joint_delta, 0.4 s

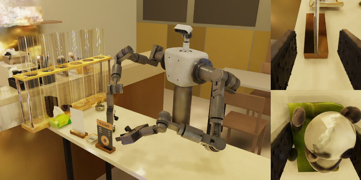R joints -159 -110 137 -61 -42 -62 85, 556 -83 14, -1 -1 -100, 41 91 -1, 46. L joints -117 -63 123 -101 -67 55 32, 620 222 127, 39 -78 -49, -89 -45 0, 36. Torso joints 371. Base. Camera 1118 1393 889, -43 -84 -34, -89 46 0

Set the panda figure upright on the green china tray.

R494509517498471495514525 L500500500500500500500499 B500500500
